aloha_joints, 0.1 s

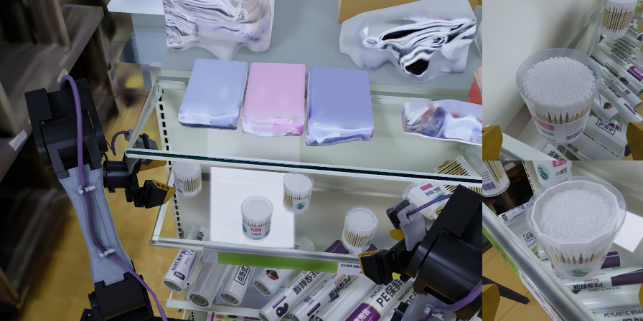R joints -32 74 17 -20 -57 -68, 217 -203 55, 56 64 -53, 71 -69 -9, 91. L joints 30 119 63 -48 69 104, 341 247 63, 39 -85 -35, -91 -42 1, 83. Camera -354 -2 846, 69 8 -71, 12 -99 0
[0.518, 2.081, 1.104, -0.831, 1.202, 1.812, 0.89, -0.566, 1.289, 0.302, -0.349, -0.998, -1.182, 0.98]

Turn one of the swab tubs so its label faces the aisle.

[0.518, 2.081, 1.104, -0.831, 1.202, 1.812, 0.90, -0.589, 1.362, 0.348, -0.350, -1.113, -1.324, 0.99]
